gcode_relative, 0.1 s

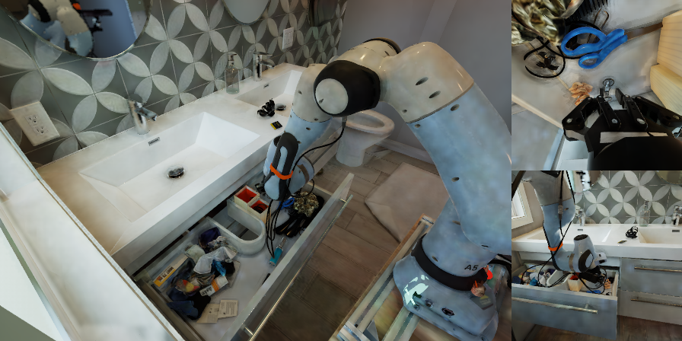R 602 -28 -244, 29 -11 -95, 25 97 -4, 30. Camera 59 527 524, 57 -51 -64, -67 -75 0

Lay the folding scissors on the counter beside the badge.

G91 G1 X0.1 Y-0.3 Z0.1 A0.0 B0.0 C0.0 S30.1
